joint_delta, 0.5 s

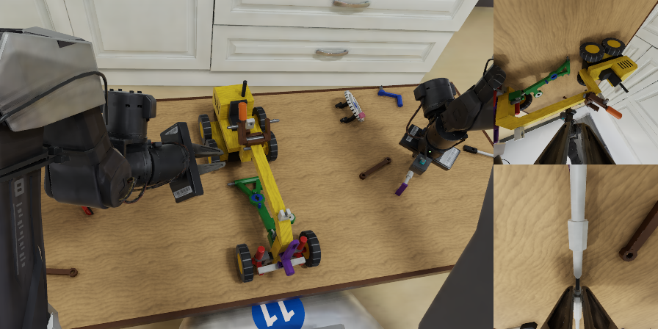R joints -1 125 -55 -19 -17 -138, 392 -385 315, 29 -29 -91, 71 70 1, 11. L joints -20 109 -29 -57 -37 -118, 324 97 472, 33 -82 -47, 91 13 40, 15. Camera -39 181 992, 54 -20 -81, -19 -97 12

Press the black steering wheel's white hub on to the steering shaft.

R554397458657473512489 L500500500500500500499
